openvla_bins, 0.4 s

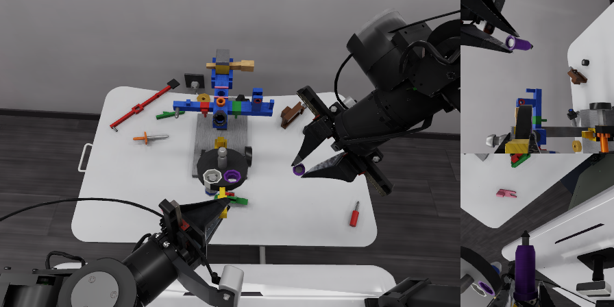R 106 20 437, -51 48 71, 62 78 -8, 18. L -11 76 417, 69 -51 51, -2 70 71, 13. Camera 700, 3 -48 -88

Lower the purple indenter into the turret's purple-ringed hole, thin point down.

100 119 113 88 121 167 0 128 128 128 128 128 128 0
